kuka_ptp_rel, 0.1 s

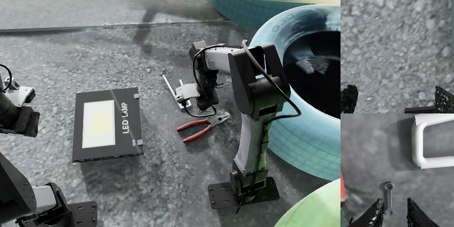R joints 10 106 65 -47 0 -84, 316 -205 26, 2 0 -100, 100 6 2, 25. L joints 18 71 65 -77 -2 30, 202 331 176, 12 7 -99, -22 -97 -9, 75. Camera -230 -11 850, 54 -8 -84, -14 -99 0

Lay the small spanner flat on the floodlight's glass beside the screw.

R: PTP_REL {A1 -0.01, A2 0.07, A3 0.16, A4 -0.12, A5 0.01, A6 -0.01}
R: GRIP(25.0)
L: GRIP(76.3)
